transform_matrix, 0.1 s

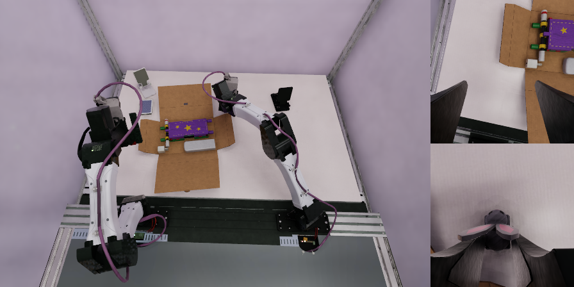R 543 -18 26, 76 -9 -65, -11 -99 0, 30. L 235 357 230, 76 17 -63, 22 -98 1, 86. Camera -187 29 930, 49 1 -87, 3 -100 0
right matrix: 0.643 -0.111 0.758 0.543 -0.069 -0.994 -0.087 -0.018 0.763 0.004 -0.647 0.026; gripper: 0.030
left matrix: 0.616 0.222 0.756 0.235 0.145 -0.975 0.168 0.357 0.774 0.006 -0.633 0.230; gripper: 0.086

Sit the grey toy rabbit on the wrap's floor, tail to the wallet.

right matrix: 0.643 -0.108 0.758 0.541 -0.067 -0.994 -0.084 -0.017 0.763 0.003 -0.646 0.049; gripper: 0.000
left matrix: 0.616 0.221 0.756 0.235 0.144 -0.975 0.168 0.357 0.774 0.006 -0.633 0.230; gripper: 0.087
